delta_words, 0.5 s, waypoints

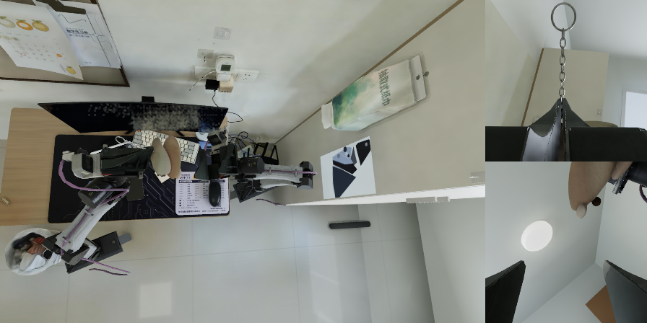R 68 784 125, -64 -77 -4, -76 64 -11, 81. L -90 644 150, 36 -91 23, 16 -18 -97, 1. Camera 1347, 21 96 19, 98 -21 0

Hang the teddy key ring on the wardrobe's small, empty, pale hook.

R left 7 up 8 tipnear 5 ccw 3 tipleft 4 close 1 L right 35 up 2 near 15 tipaway 3 cw 1 tipright 7 close 1
